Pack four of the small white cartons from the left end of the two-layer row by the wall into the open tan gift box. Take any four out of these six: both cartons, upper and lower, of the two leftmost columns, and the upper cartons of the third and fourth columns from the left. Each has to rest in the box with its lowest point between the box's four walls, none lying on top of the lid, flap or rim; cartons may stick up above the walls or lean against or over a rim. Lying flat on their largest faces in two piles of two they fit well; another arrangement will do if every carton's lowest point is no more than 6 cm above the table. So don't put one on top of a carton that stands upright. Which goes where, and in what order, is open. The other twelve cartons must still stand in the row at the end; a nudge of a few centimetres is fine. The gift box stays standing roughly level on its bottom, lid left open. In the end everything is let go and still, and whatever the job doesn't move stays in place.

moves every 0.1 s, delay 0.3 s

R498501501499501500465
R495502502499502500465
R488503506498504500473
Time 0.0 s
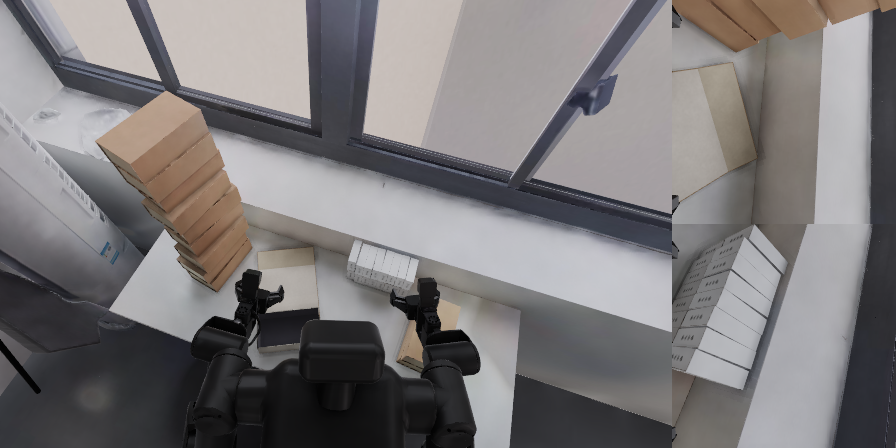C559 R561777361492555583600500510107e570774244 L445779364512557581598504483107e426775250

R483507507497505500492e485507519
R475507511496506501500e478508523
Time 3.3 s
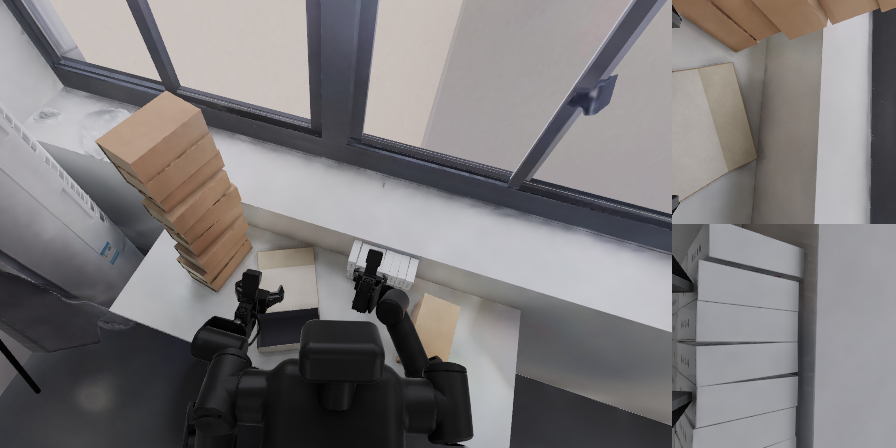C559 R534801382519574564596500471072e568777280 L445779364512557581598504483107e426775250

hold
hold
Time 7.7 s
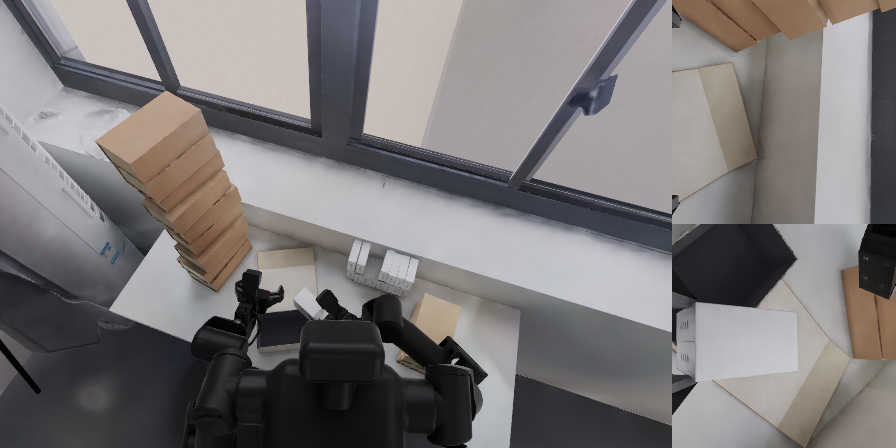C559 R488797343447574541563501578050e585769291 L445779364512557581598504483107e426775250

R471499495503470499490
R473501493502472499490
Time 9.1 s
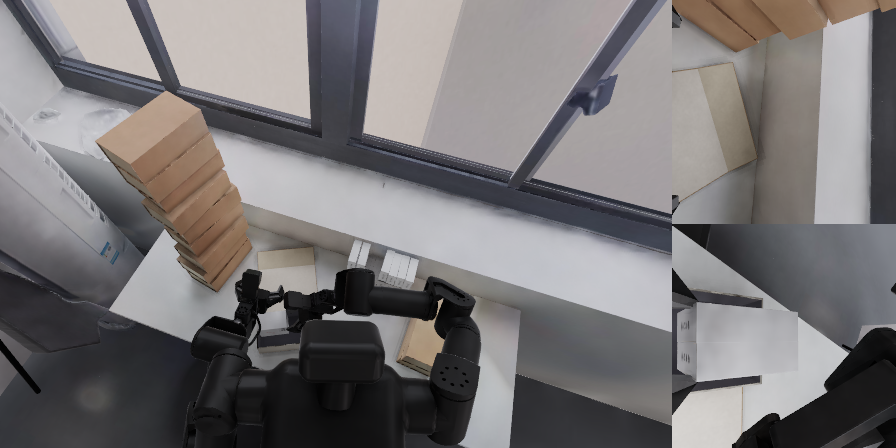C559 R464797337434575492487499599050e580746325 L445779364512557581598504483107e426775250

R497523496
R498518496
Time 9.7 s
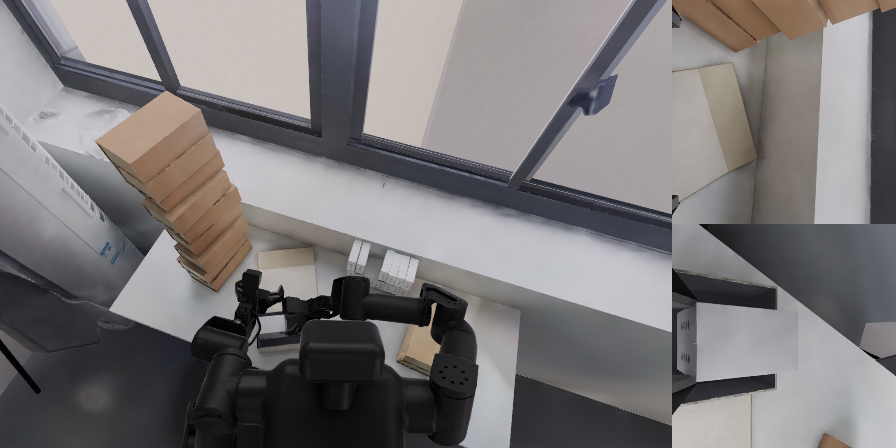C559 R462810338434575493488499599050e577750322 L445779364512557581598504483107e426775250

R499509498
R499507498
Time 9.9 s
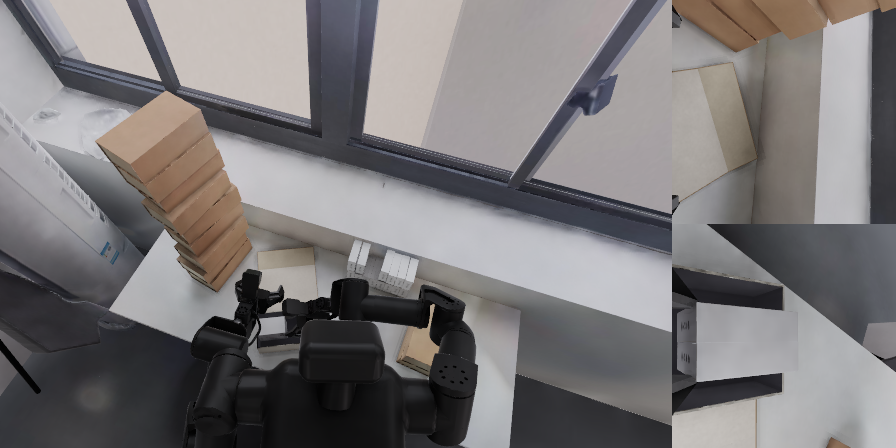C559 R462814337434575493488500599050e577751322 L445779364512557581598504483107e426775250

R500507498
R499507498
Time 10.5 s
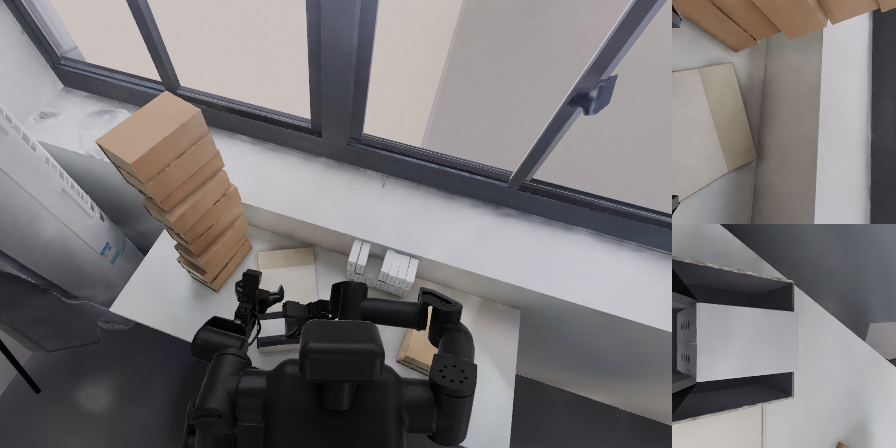C559 R462818337434575492488500599050e576753321 L445779364512557581598504483107e426775250

R500502498
R500502498
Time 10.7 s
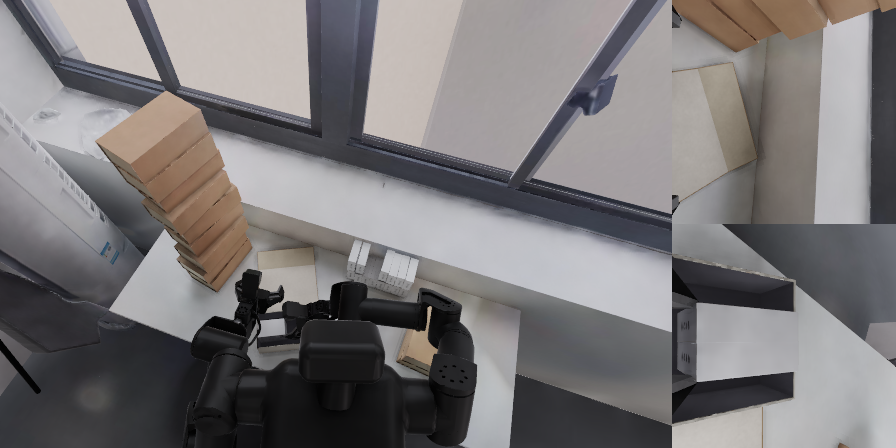C559 R461819337434575492488500599050e576753321 L445779364512557581598504483107e426775250

R500502498
R501501498
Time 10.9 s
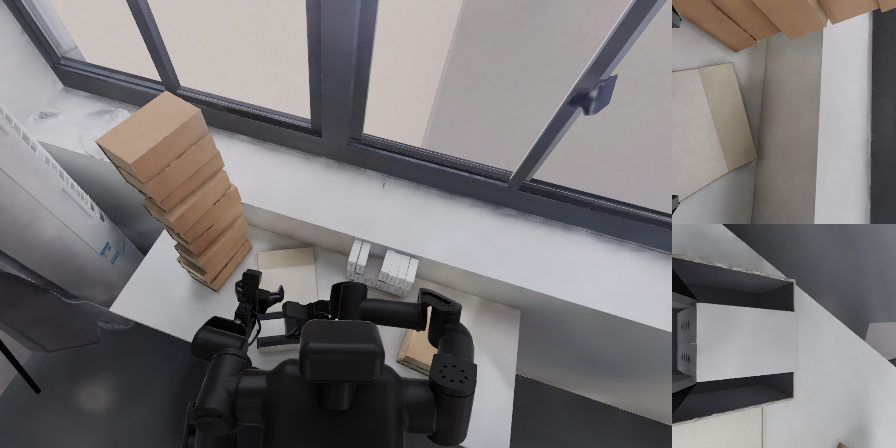C559 R461819337434574492488500599050e576753321 L445779364512557581598504483107e426775250

R501501498
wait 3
R501501499500500500514
R501501500500500500513
R500500500500500500510
R499498502
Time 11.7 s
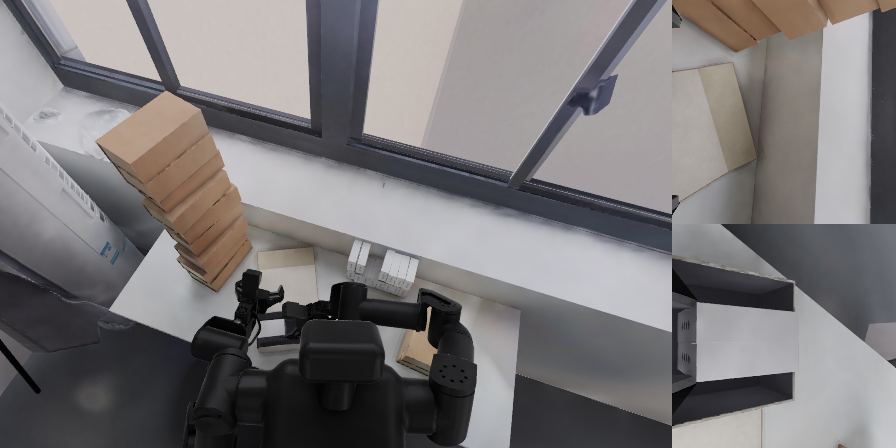C559 R461819337434574492488500599051e576753321 L445779364512557581598504483107e426775250

R499498502
R499498502
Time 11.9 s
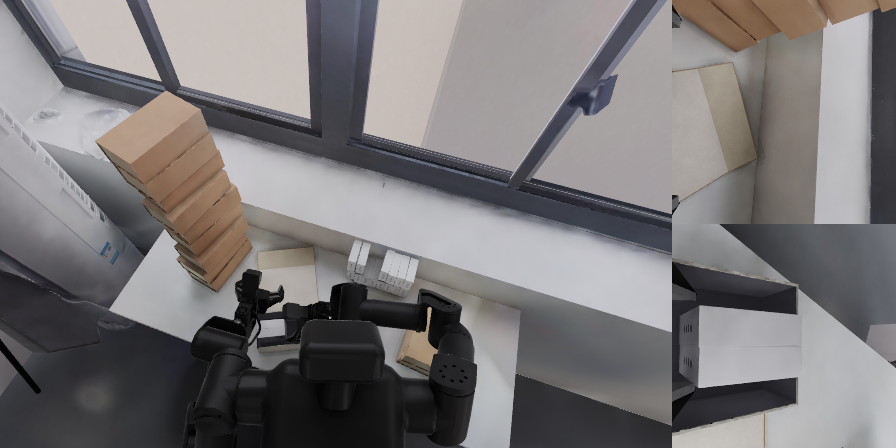C559 R462820336434575492488500599061e576753320 L445779364512557581598504483107e426775250

R499498502
R499495501
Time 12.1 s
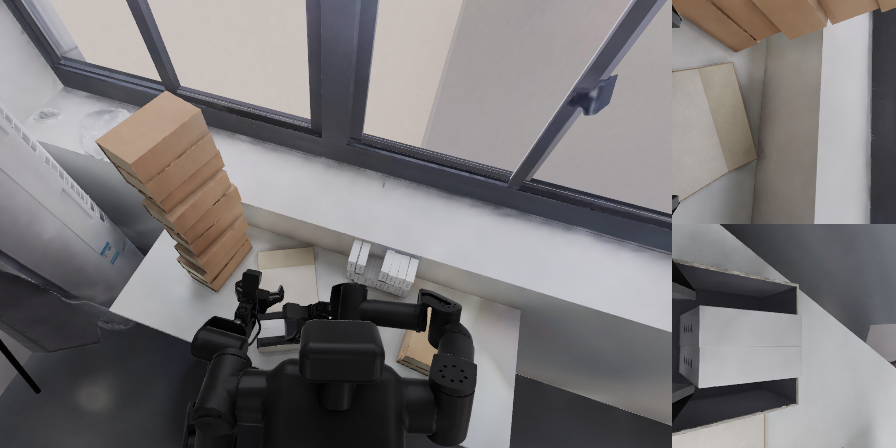C559 R462820336434575492488500599062e576753320 L445779364512557581598504483107e426775250

R499491501
R502480503
R505471506
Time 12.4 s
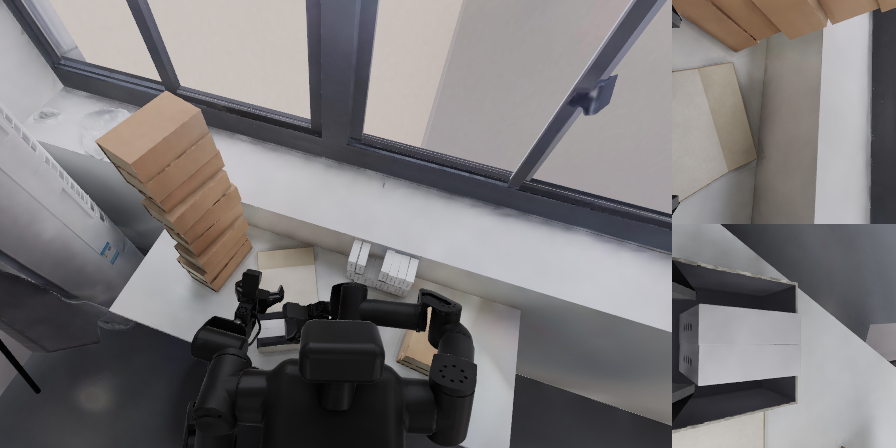C559 R462819337434575492488500599062e576753321 L445779364512557581598504483107e426775250

R513466516501502501500
R520466522501505501500
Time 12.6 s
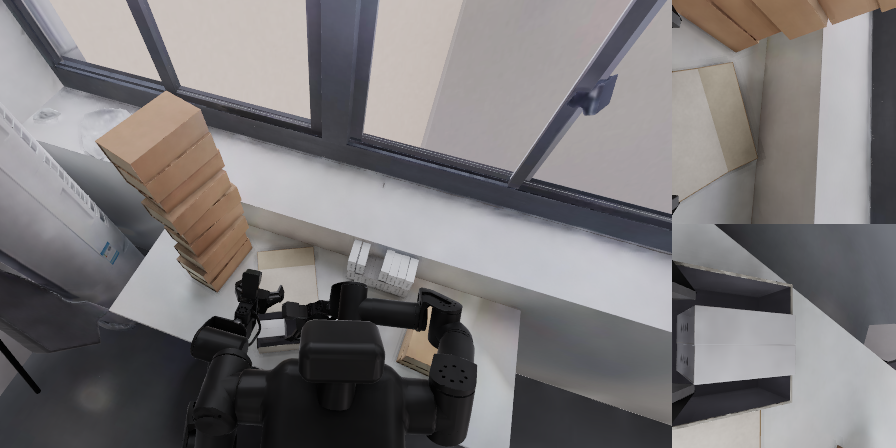C559 R462817336434575492488501599062e576752321 L445779364512557581598504483107e426775250

R526474529500514500500
R526478530500521500500
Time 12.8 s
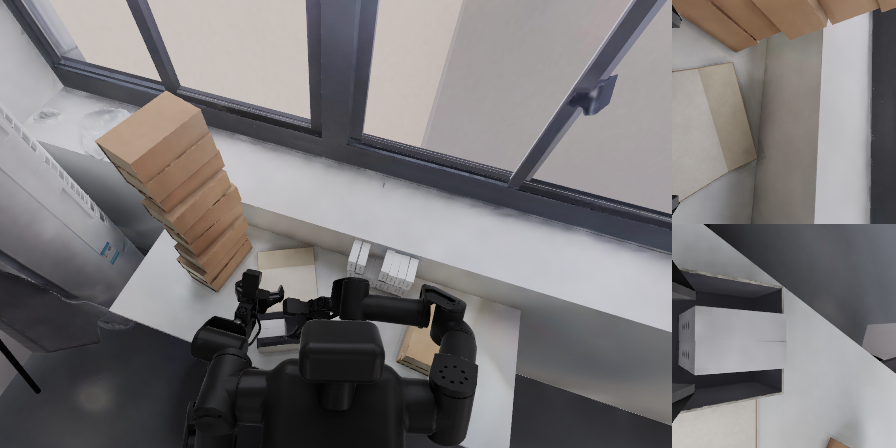C559 R463811338434574492489501599062e578750322 L445779364512557581598504483107e426775250

R527484528500525500500
R527485528500528501500e508525472
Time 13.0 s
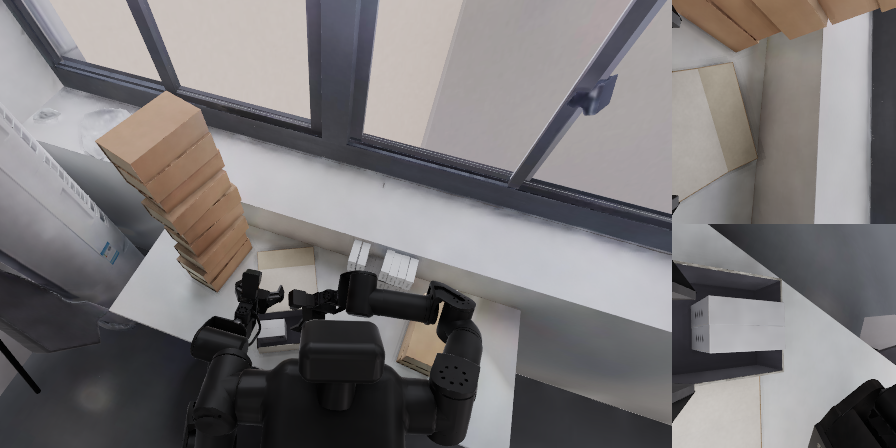C559 R468804343433574496495500600062e583748322 L445779364512557581598504483107e426775250

R527487527499529501500e501529470
R527487526499529501500
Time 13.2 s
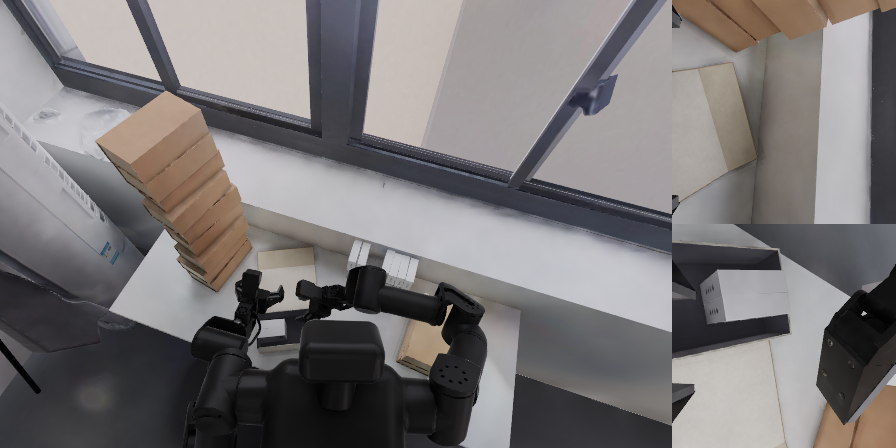C559 R474800350434575508512500599062e586749319 L445779364512557581598504483107e426775250

R526486527500528501500
R526487527499529502500
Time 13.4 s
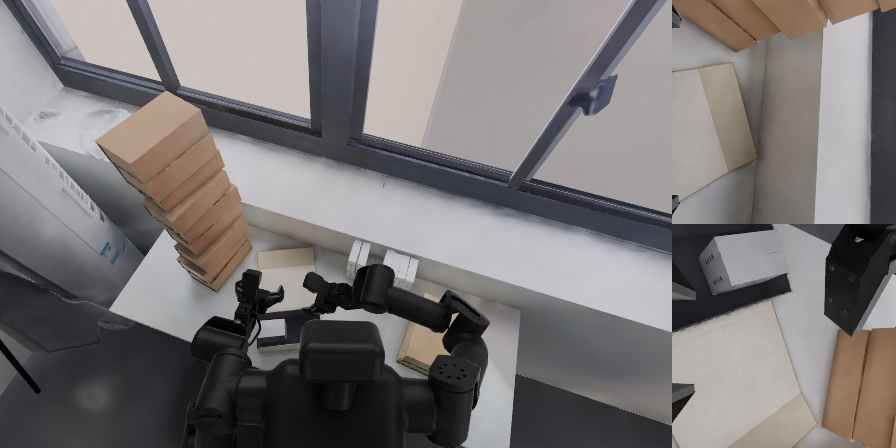C559 R480797356438575523533499594062e587754314 L445779364512557581598504483107e426775250

R527488526499529502500
R527489526499529502500e483515485
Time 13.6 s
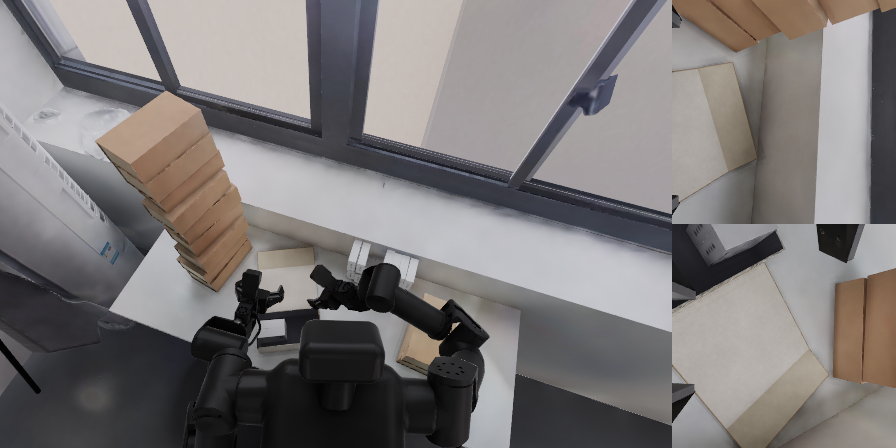C559 R486795362444575536552498585062e585759309 L445779364512557581598504483107e426775250

R527492527499529501500e488509491
R529496529499529500500
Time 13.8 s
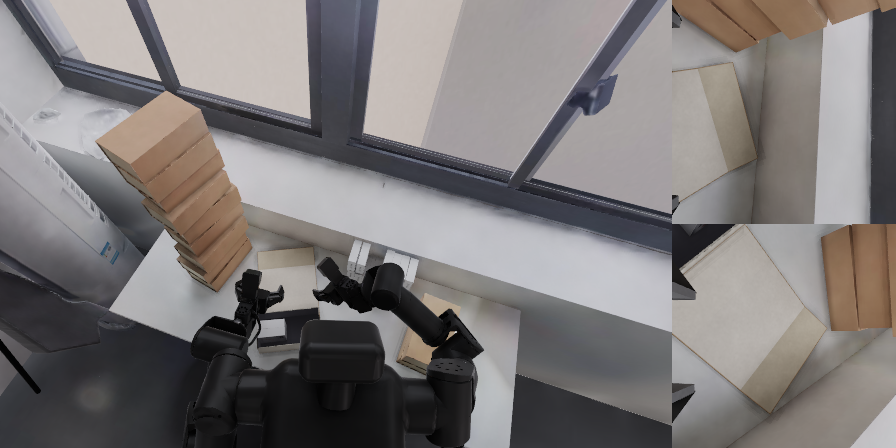C559 R492791368452574547569498572062e582764304 L445779364512557581598504483107e426775250

R527499526499528501500
R527501526499528501500e488506495
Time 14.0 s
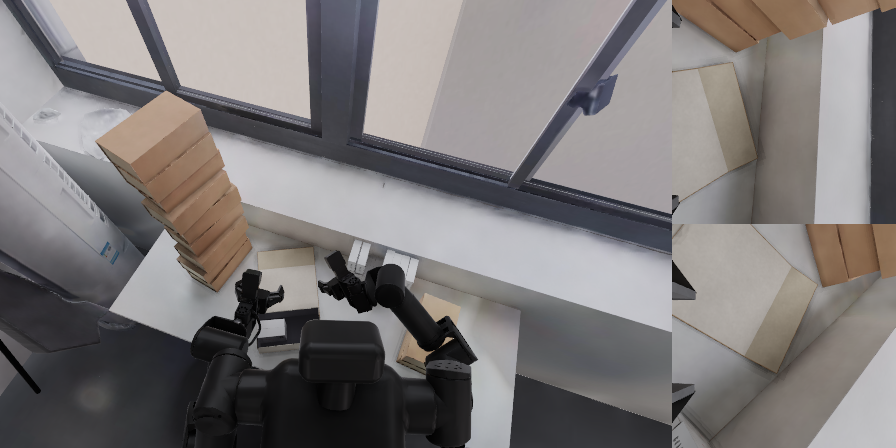C559 R498789374463574557583499555062e578767301 L445779364512557581598504483107e426775250

R527502526499529501500e488503499
R527502526499528501500
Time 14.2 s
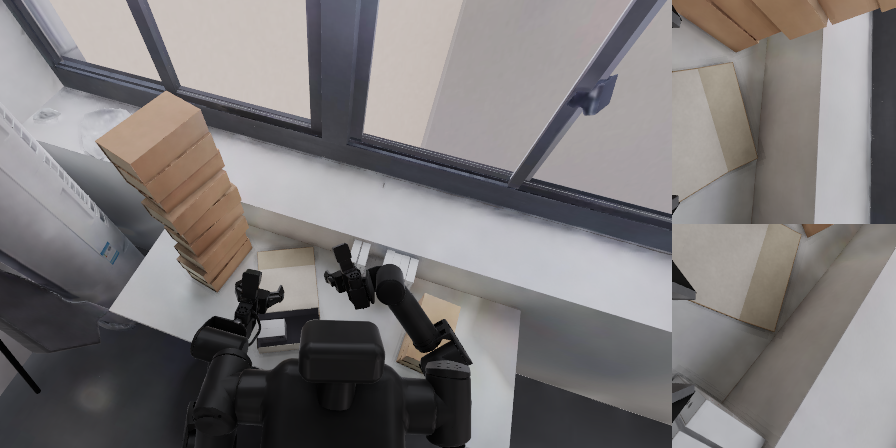C559 R505788380476574563593499536062e574769300 L445779364512557581598504483107e426775250

R524502524499526501500
R524502523499525500500
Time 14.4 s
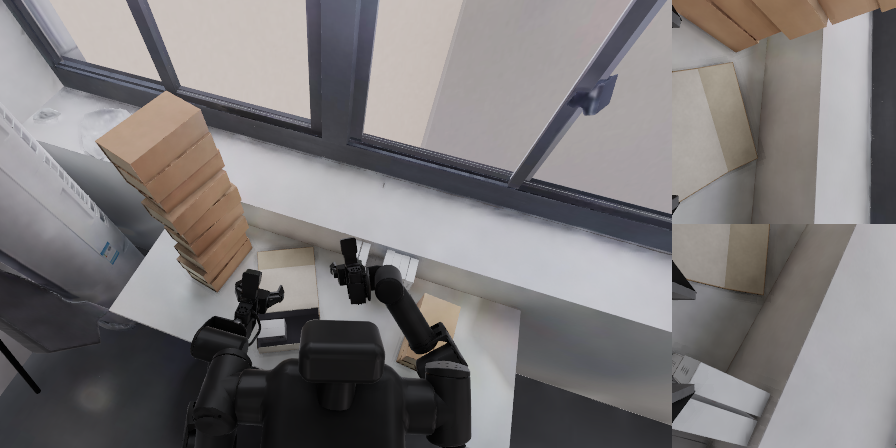C559 R511788386490574567599499515062e571770299 L445779364512557581598504483107e426775250

R516501516500518500500e493497508
R509500510500511501500e502495509
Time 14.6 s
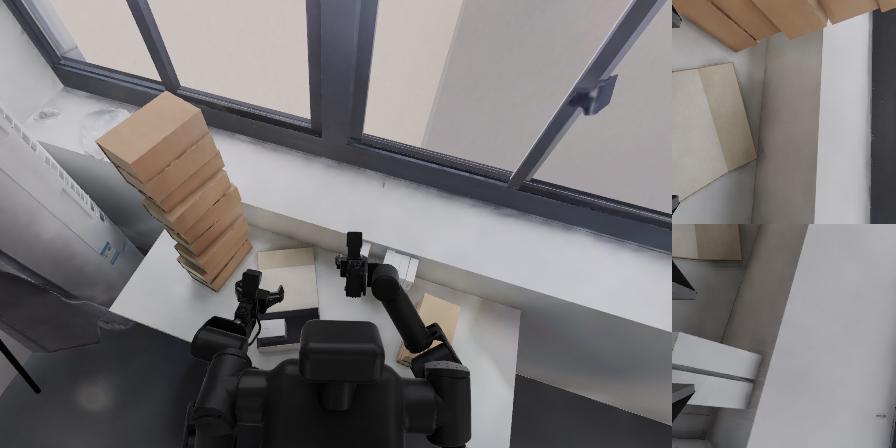C559 R517788391504574567600500495062e568771300 L445779364512557581598504483107e426775250

R505501504500504500500
hold
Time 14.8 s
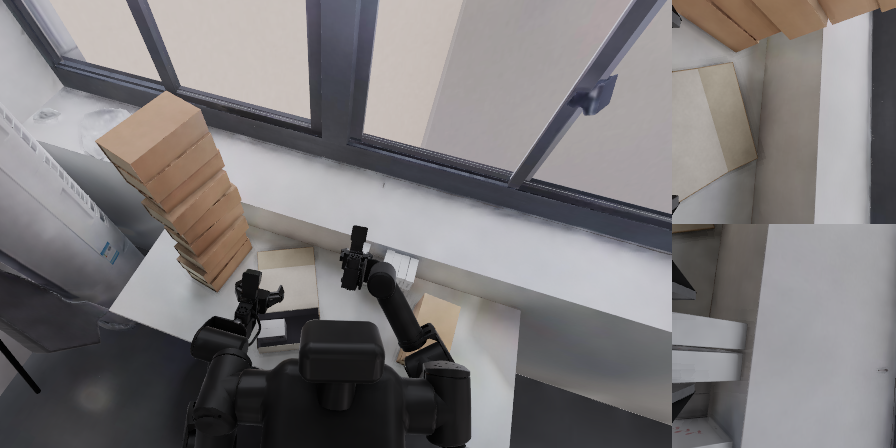C559 R522788395515574566597500478062e564771301 L445779364512557581598504483107e426775250

hold
hold
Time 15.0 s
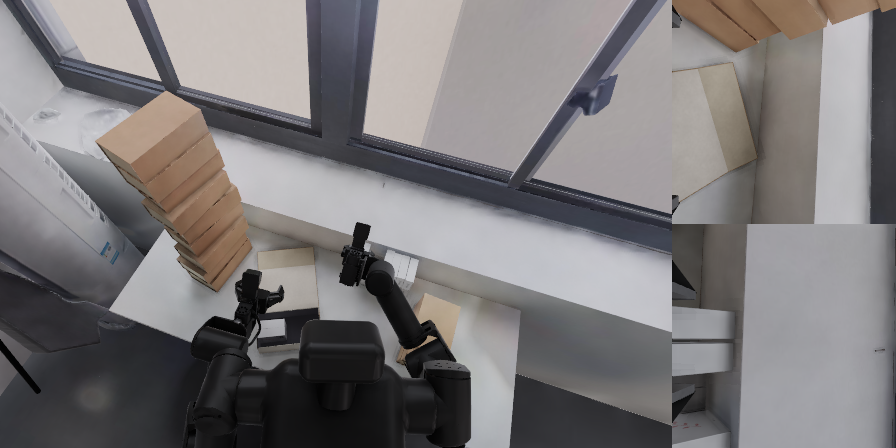C559 R523788397519574565596501471062e565770302 L445779364512557581598504483107e426775250

hold
hold
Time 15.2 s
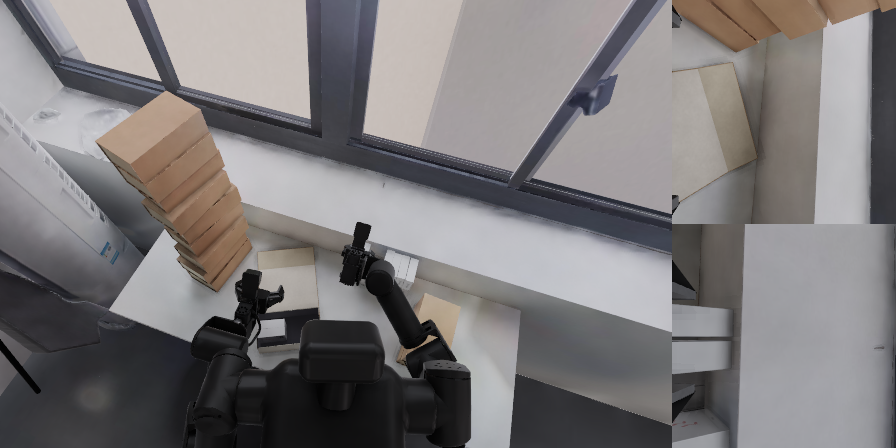C559 R524788397519574565596501471062e565770302 L445779364512557581598504483107e426775250

hold
R500506502499500499514
R500511504499500499514
R500514506500500499510
R501514505e509497504
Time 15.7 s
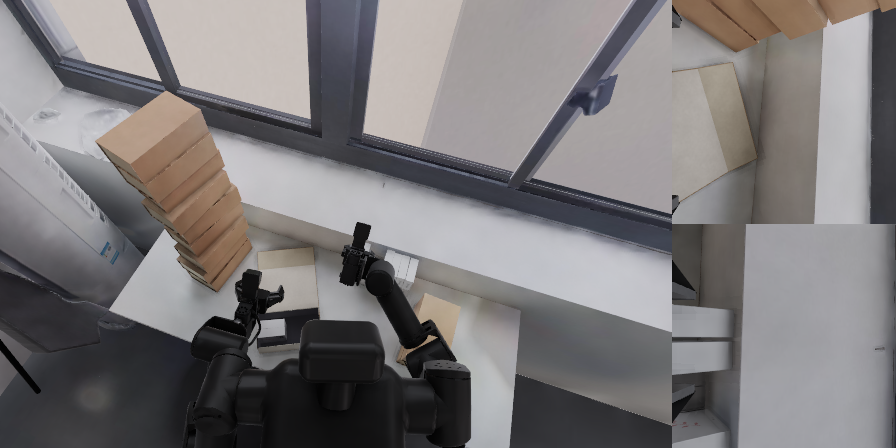C559 R524788397519574564596500471065e565770302 L445779364512557581598504483107e426775250

R502512504e511496505
R502509504
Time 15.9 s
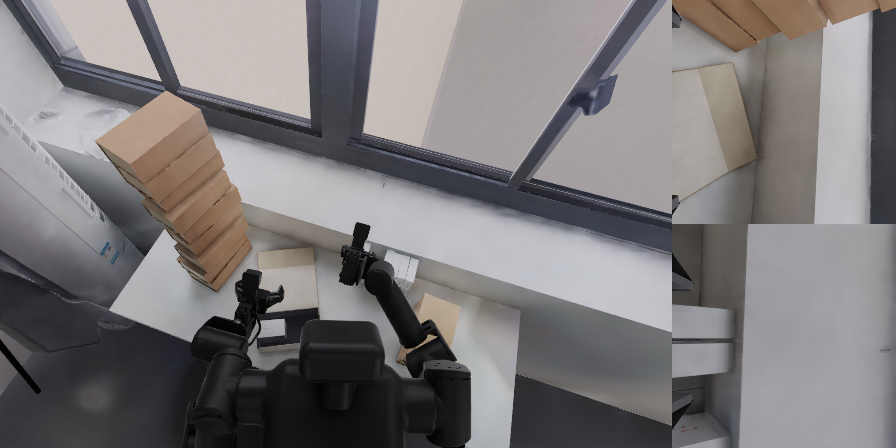C559 R523791398519574564596500471075e565769303 L445779364512557581598504483107e426775250

R500507503
R502507502
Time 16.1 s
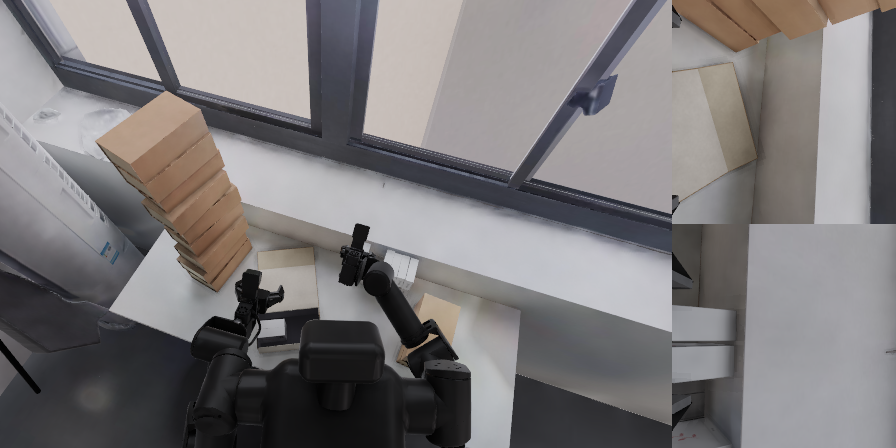C559 R524794399519574564596500471076e567769303 L445779364512557581598504483107e426775250

R502506502
R502507502e507497504
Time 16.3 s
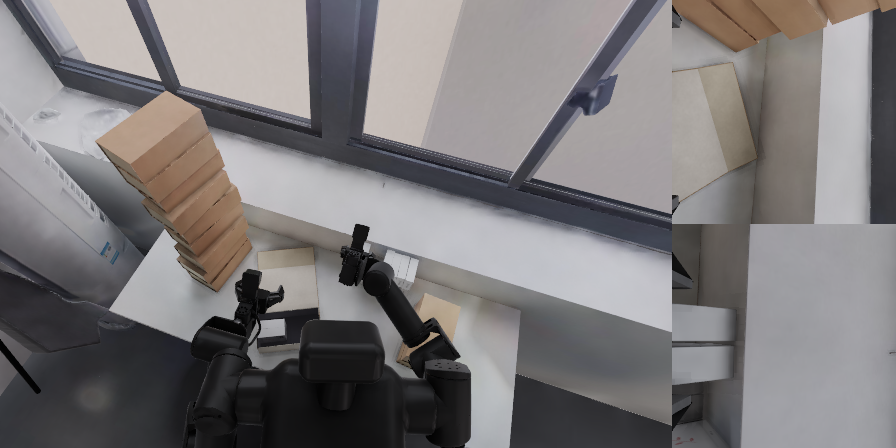C559 R524795400519574564596500472076e568769304 L445779364512557581598504483107e426775250

R501507502e508496505
R501504502
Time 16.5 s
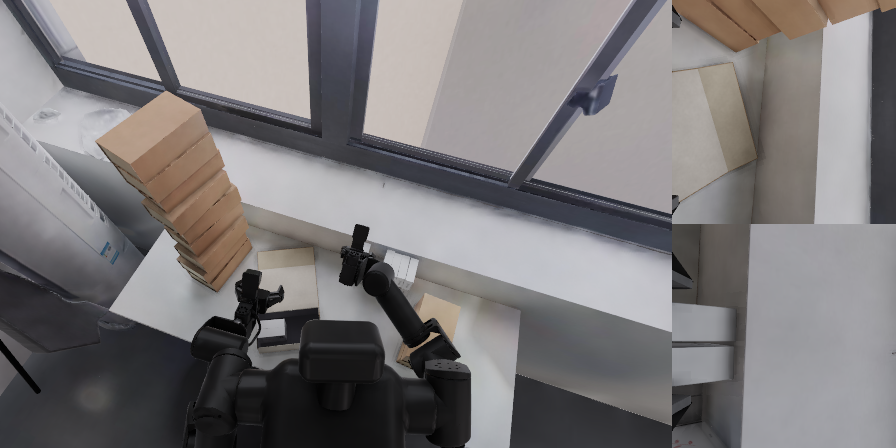C559 R524797400519574564596500472076e568768304 L445779364512557581598504483107e426775250

hold
hold
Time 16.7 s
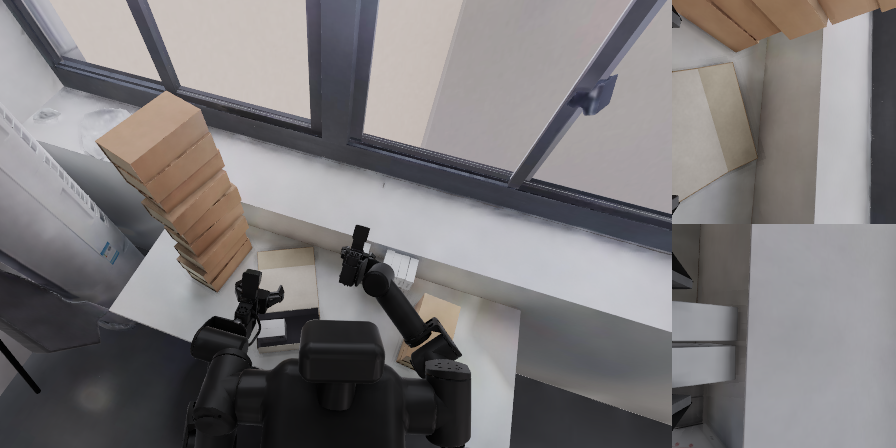C559 R524798401519574564596500471076e569768304 L445779364512557581598504483107e426775250

hold
hold
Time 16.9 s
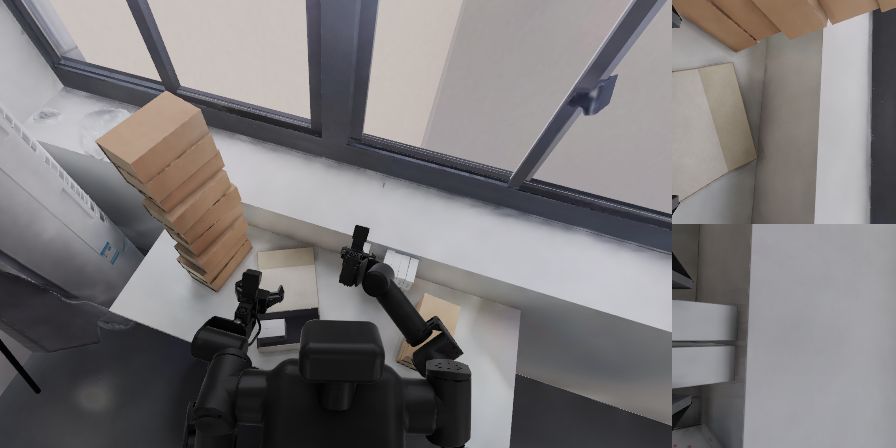C559 R524799401519574564596500471076e570768305 L445779364512557581598504483107e426775250

R501500500500500500466
R501500500500500500466
R500500500500500500476
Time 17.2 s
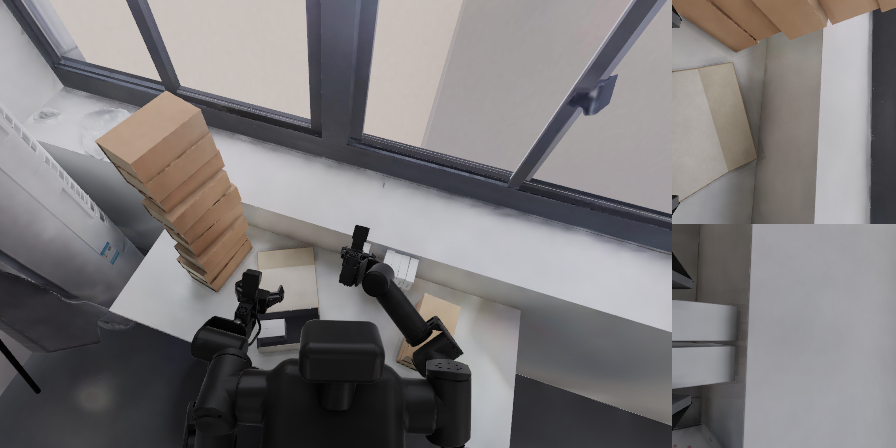C559 R524799401519574564596500471076e570768305 L445779364512557581598504483107e426775250

R500500500500500500490
R500499500500500500490
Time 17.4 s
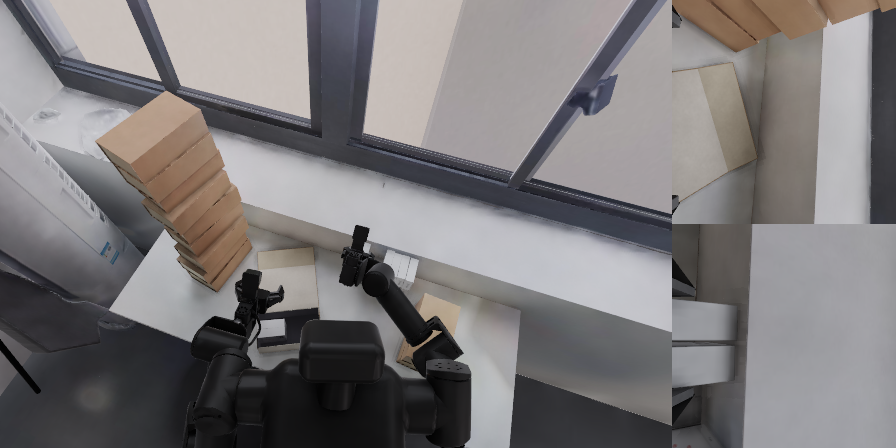C559 R524799401520574564596499471059e570768305 L445779364512557581598504483107e426775250

R500499500500500500490
hold
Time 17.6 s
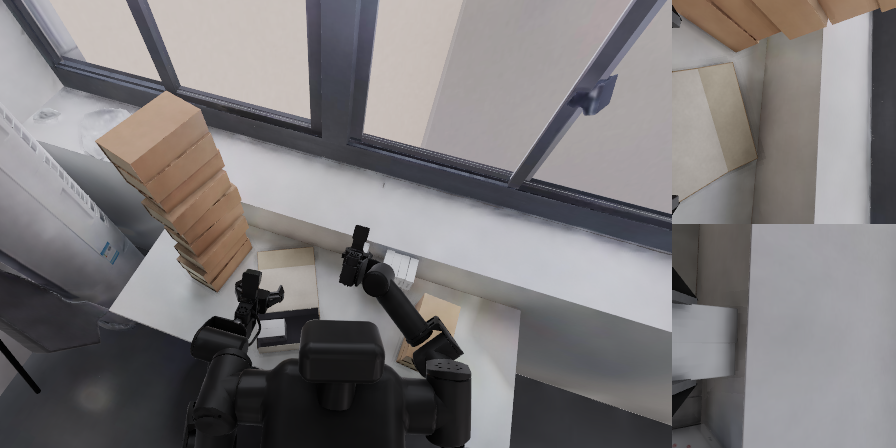C559 R524799401520574564596499471052e570767305 L445779364512557581598504483107e426775250

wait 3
R499498498
R499496496
R495492488500497501490
R492489481500495500490
